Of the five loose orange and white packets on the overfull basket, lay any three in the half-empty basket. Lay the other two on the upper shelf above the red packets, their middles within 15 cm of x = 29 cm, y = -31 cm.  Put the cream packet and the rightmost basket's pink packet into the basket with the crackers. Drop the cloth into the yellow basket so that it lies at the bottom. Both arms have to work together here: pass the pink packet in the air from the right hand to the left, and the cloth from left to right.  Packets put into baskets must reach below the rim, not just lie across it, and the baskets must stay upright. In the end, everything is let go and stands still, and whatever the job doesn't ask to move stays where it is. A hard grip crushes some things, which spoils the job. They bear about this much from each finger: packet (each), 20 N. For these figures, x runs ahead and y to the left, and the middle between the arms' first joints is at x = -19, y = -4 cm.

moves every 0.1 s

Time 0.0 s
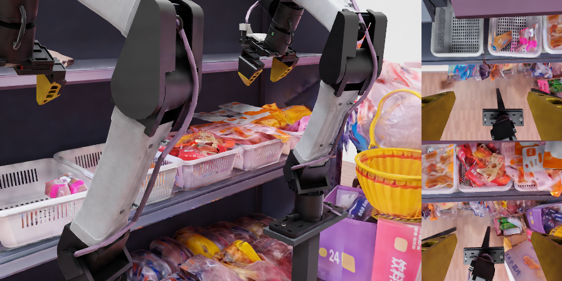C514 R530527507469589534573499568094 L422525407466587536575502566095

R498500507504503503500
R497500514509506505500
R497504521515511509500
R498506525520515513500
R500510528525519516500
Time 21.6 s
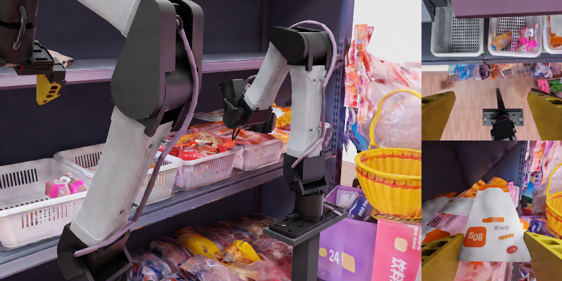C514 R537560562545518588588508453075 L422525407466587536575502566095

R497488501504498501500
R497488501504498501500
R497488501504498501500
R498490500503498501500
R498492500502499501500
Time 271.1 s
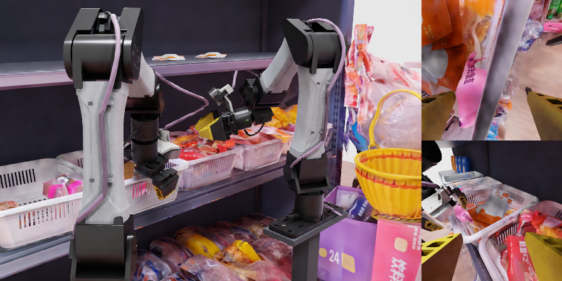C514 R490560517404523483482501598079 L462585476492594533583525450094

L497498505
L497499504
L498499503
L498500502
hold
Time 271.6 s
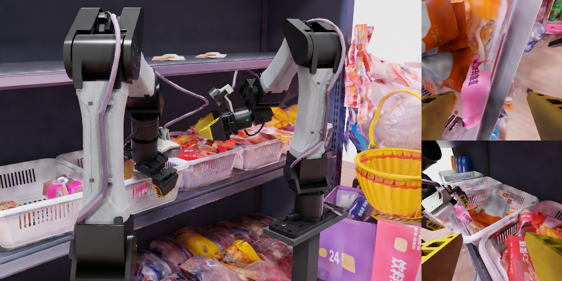C514 R490560517404523483482501598079 L461585477491593535583527451094

hold
hold
hold
L498501502501502502495
L497501504502505503495
L496501505502506504495
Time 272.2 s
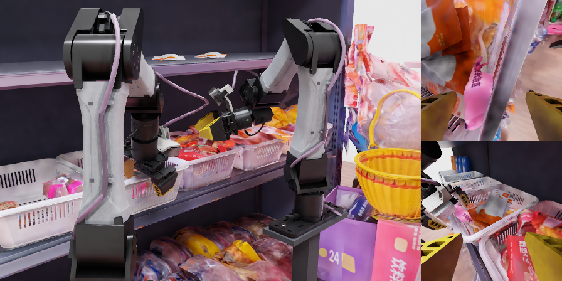C514 R490560517404523483482501598079 L461584479490592537582529450090

L495502505502507505495
L493504504501507505495
L494505502501506504495
L494507501500505504495
L494509500499505503495
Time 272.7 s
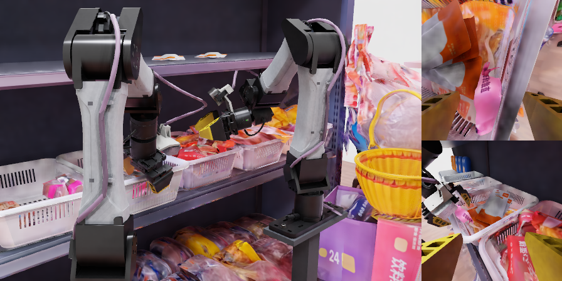C514 R490560517404523483482501598079 L459583481489590542577535446081

L495509499498503502495
L495510499497502501495
L496511499497501501495
L497511501497501501495
L496511502497501501495
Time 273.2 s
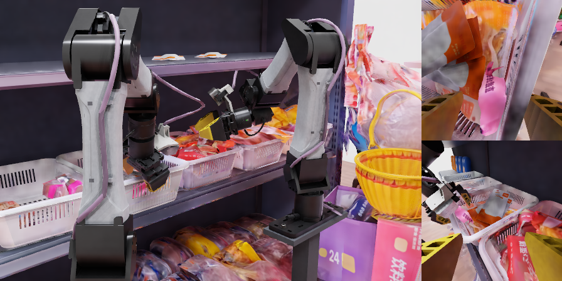C514 R490560517404523483482501598079 L458583482488590542575536445073

L496511504497501500495
L495510505497501500495
L496509506497501500495
L497509505497501500495
L496509506498501500495
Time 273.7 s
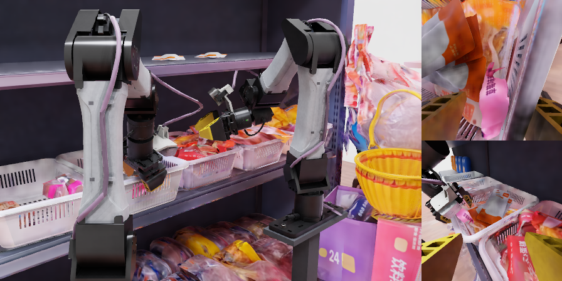C514 R490560517404523483482501598079 L457584483488590541575535444064

L495508507498500500495
L494507508
L495506507
L495506505
L496506503
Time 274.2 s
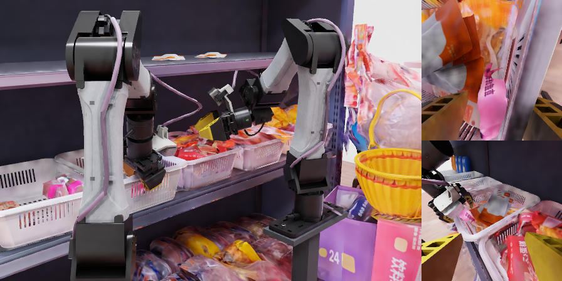C514 R490560517404523483482501598079 L457584485489591541575535444061

L496506503
L496506503
L496506503
L497505502
L497504501
L499502501
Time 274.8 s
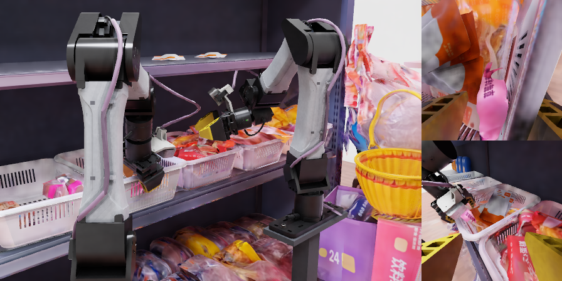C514 R490560517404523483482501598079 L456586485489591539575534443061

hold
hold
hold
hold
L506501500501499500534
L511501499501499499534
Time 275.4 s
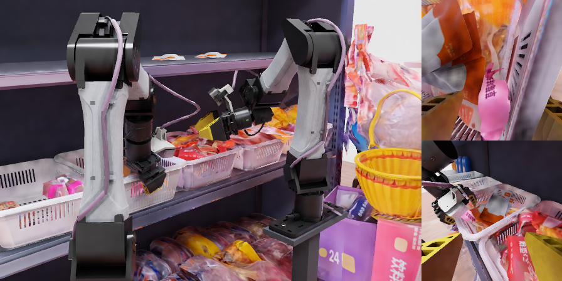C514 R490560517404523483482501598079 L456585486488591540575535444084

L518502497500499498519
L524504493499499497500
L529506491498500497500
L529507490497500496500
L526509491495499495500
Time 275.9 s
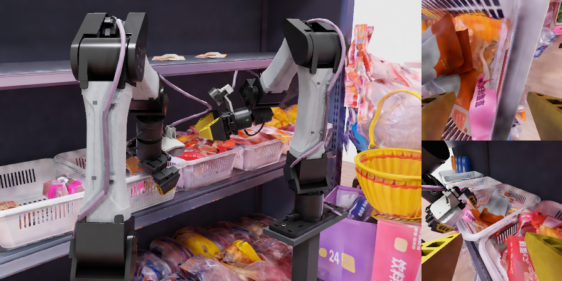C514 R490560517404523483482501598079 L463585487489590542576535445094

L523510491494499495500
L518510492493499495500
L517509492493499495500
L516508492493500495500
L517509491493501495500
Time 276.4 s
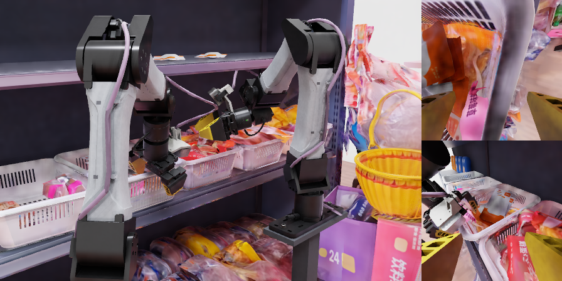C514 R490560517404523483482501598079 L466587488490591540578532446094

L515510489492501494500
L513512488492502494500
L510512488492501494500
L508512489492501494500
L507509489493501495500
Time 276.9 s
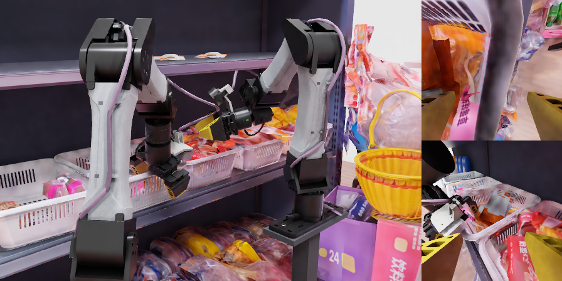C514 R490560517404523483482501598079 L468589488494593537579527445094

L508507489494501496500
L507505489494501496500
L506505489494501497500
L506505489494501497500
L506506488495501497500
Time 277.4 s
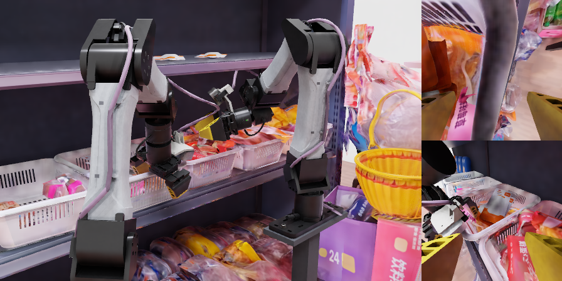C514 R490560517404523483482501598079 L469589488495593535579525444094

L505505490495500497500
L504504492496500498500
L502504494
L501503495
L500503496
L500502496
L500502496
L500502497
L500502497
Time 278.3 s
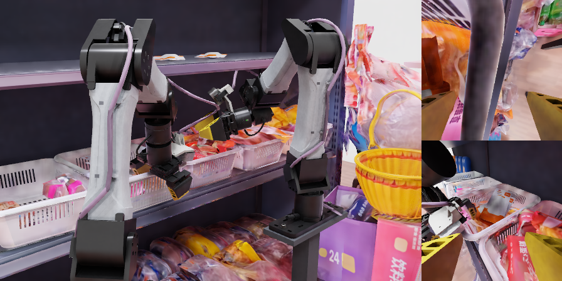C514 R490560517404523483482501598079 L470590486498595532579522443094

L500502498
L500502498
L499502498
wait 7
L499501498
L498501498
L496501497
L500500500
L500500500
hold
hold
L500496499
L501493498499501500500
L502491499499504501500
L503489499499508501500
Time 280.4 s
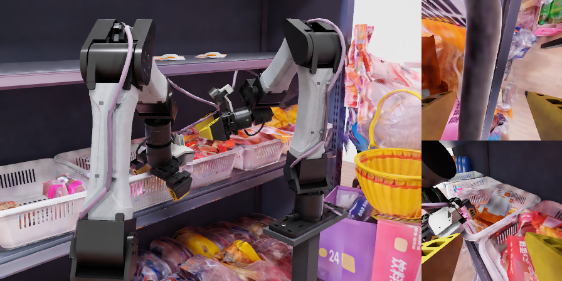C514 R490560517404523483482501598079 L470590485498595532579521442094

L504489500500514502500
L504489501501519502500
L505489501501521502500
L506488502502523501500
L504488502502522502500
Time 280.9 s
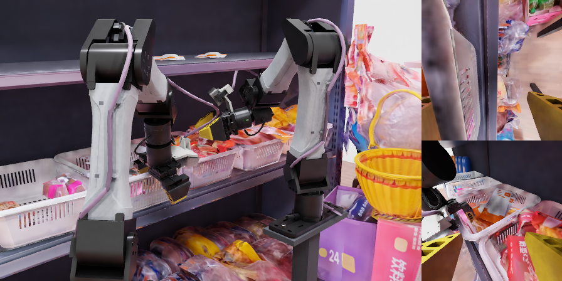C514 R490560517404523483482501598079 L471591483501596527565520426094

L502487502502521503500
L499488503499516508500
L498488503497512512500
L497488506496508515500
L497491508495505518500
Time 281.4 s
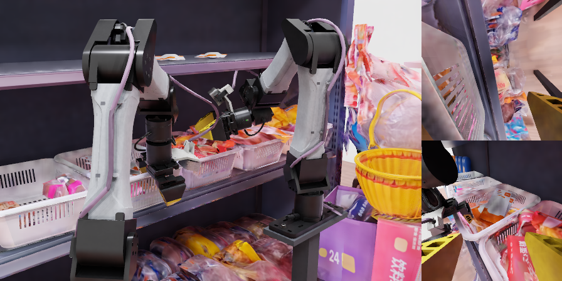C514 R490560517404523483482501598079 L470591480495598518552518416094

L500492510495504518500
L500491511496504518500
L500490512499503514500
L501489513501502510500
L502489515503502507500
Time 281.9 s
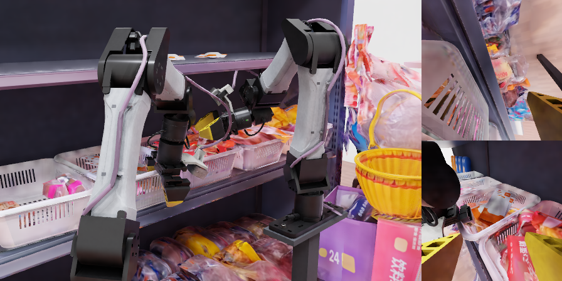C514 R490560517404523483482501598079 L471592481480598509545518412094

L502489515505501505500
L502490514505501503500
L502490513506501502500
L502490514506501502500
L503490514506501501500
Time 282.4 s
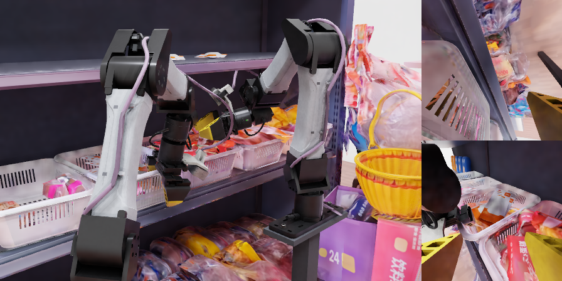C514 R490560517404523483482501598079 L471591482478597509544518412094

L503490514506501501500
L503491512506501501500
L502494509504501501500
L501497505
L500497505
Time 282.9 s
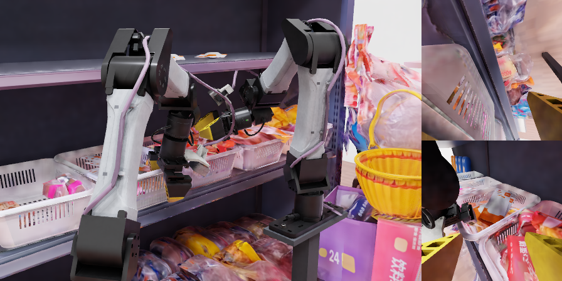C514 R490560517404523483482501598079 L471589484476596512543522412094

L500498503
L500499502
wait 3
L500501501
L500502501
L500503501
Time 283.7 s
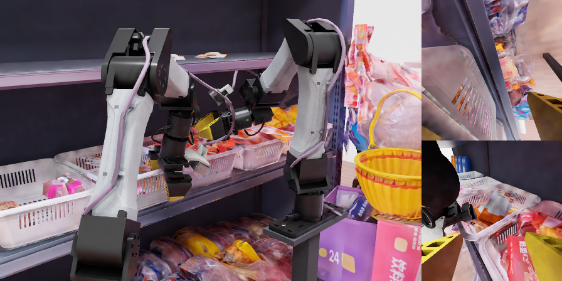C514 R490560517404523483482501598079 L471589485477596514543523413094

L500504500
L500505500
L500506499
L500508498
L500509498
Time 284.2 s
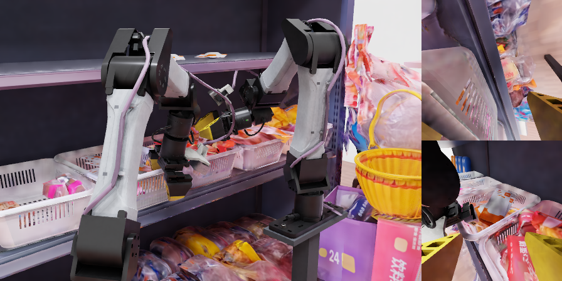C514 R490560517404523483482501598079 L472589486477596515543524413094

L499510497
L499511496
L499511495
L499512494
L499512493
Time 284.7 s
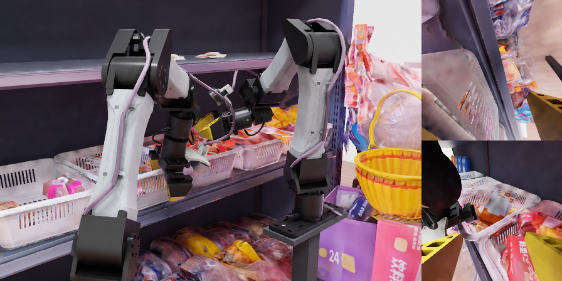C514 R490560517404523483482501598079 L472590487477596516543525413094

L498512492497500500500
L499511492497500500500
L499510493497500500500
L499508493497500500500
L499508494497500500500
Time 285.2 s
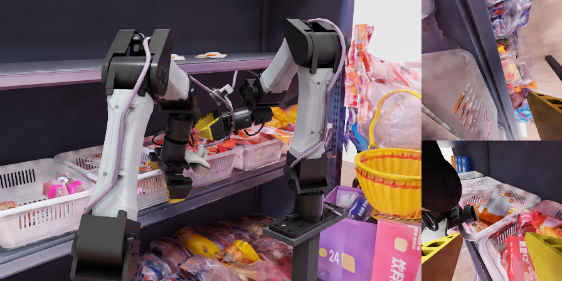C514 R490560517404523483482501598079 L472591486477596516543524413094

L499507494
L499505495
L499503497
L500502498
hold
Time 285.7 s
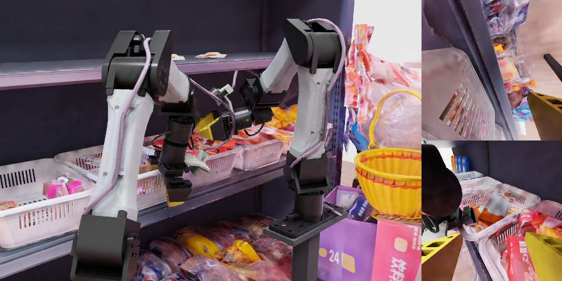C514 R490560517404523483482501598079 L471592485477596514543523413094

hold
L499500499
L498500499
L498500498
L497500498
L498499498
L500500500
L500500500
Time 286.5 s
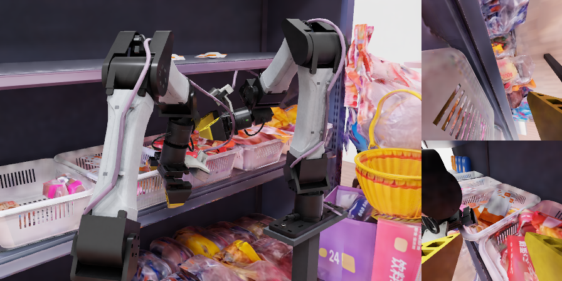C514 R490560517404523483482501598079 L471593484477596514543523413094

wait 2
L499499499
L498498498
L498497497
L497495496
L497495496
L498495496
L498494496
L498494496
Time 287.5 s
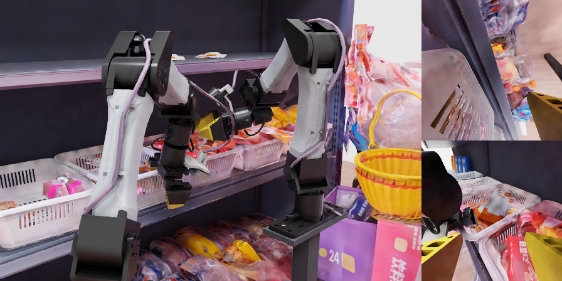C514 R490560517404523483482501598079 L471594484477596514542523412094

L498494496
L498494497
L498495498
L499496498
L499496499
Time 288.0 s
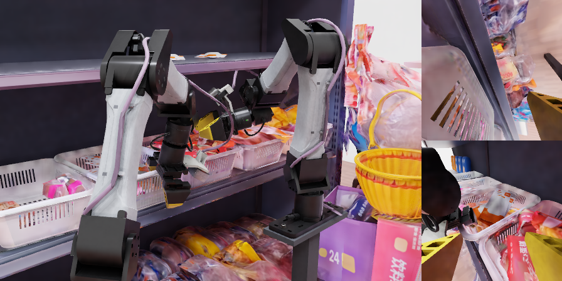C514 R490560517404523483482501598079 L471593484477596514542523412094

L500497500
L500498501
L501498502
L501498502
L501498502
L501498502
L501498502
L501498502
L501499502
L501499502
L501499502
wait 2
L499499501
L498499500
L498499499
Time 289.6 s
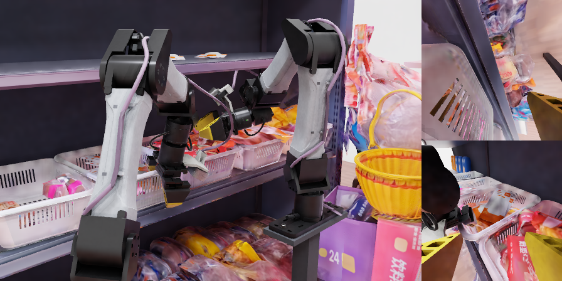C514 R490560517404523483482501598079 L470592483477596513542522412094

L498500498
L497501497
L496502496
L496504496
L496504497
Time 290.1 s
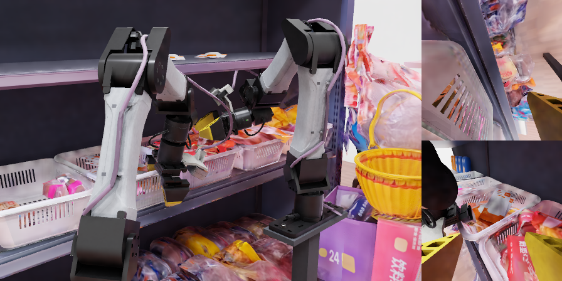C514 R490560517404523483482501598079 L470591482477596514543523412094

L496504497
L496503497
L496503497
L496503498
L496503498
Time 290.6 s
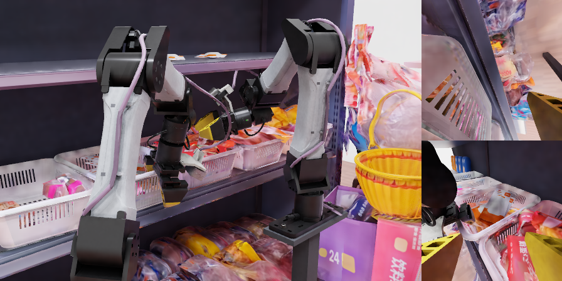C514 R490560517404523483482501598079 L469591481477596513543523413094

L496503498
L496503498
L497503498
L497504498
L497504498
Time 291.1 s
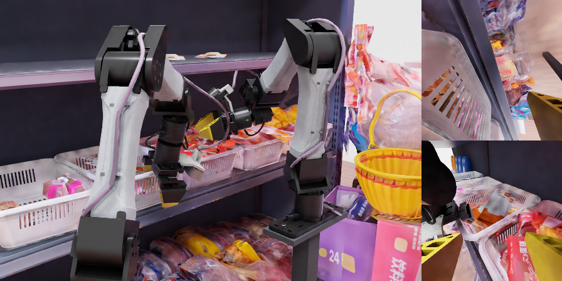C514 R490560517404523483482501598079 L468591481477596513543523413094

L496504498
L496504498
L496503497
L496503497
L497503498
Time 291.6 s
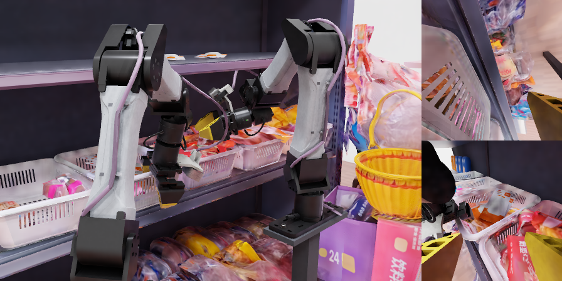C514 R490560517404523483482501598079 L467591480477596514543523413094

L497504498
L498504498
L498504498
L498504498
L498504499
L498504499
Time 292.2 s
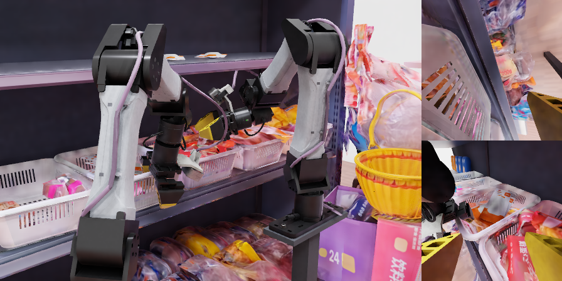C514 R490560517404523483482501598079 L467591480477596514543523413094

L498503498
L498503498
L499502498
L499502498
L500500500500500500500
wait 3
L499500499
L498500498
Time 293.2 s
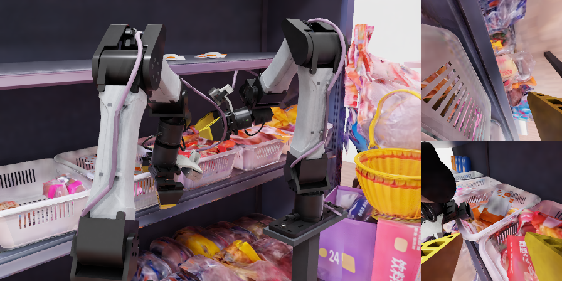C514 R490560517404523483482501598079 L467592480477596515542524412094

L498499497
L498498497499500500500
L497498497
L497498496
L497498496
